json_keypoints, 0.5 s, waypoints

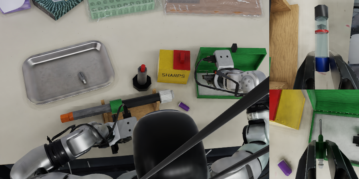R 368 -225 78, 57 13 -81, 3 -99 -13, 13. L 210 56 60, 21 -59 -78, -98 -13 -17, 18. Camera -104 74 908, 48 -5 -87, -11 -99 0
{"right": {"points": [299.3, -240.6, 175.3, 367.5, -209.0, 80.3, 368.5, -241.7, 75.8]}, "left": {"points": [185.3, 126.9, 153.1, 191.8, 53.6, 56.4, 228.8, 58.4, 62.7]}}

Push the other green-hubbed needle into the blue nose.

{"right": {"points": [282.9, -228.9, 186.9, 330.2, -154.7, 104.7, 337.8, -171.3, 96.6]}, "left": {"points": [141.5, 112.0, 126.8, 190.6, 23.5, 61.6, 205.4, 24.1, 75.0]}}
